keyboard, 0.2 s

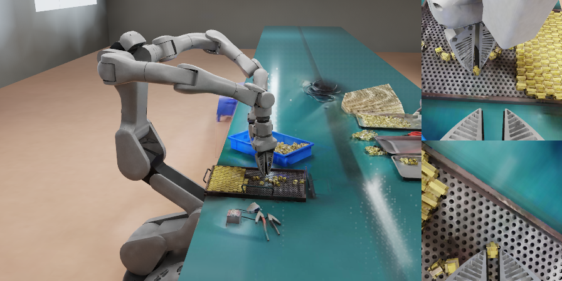R 237 786 1750, 8 100 4, 90 -9 43, 11. L 211 712 1877, -8 82 -57, -100 -3 9, 23. Camera 815, 0 34 94, 100 0 0

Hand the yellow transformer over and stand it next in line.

R> a1 r6 w1 x6
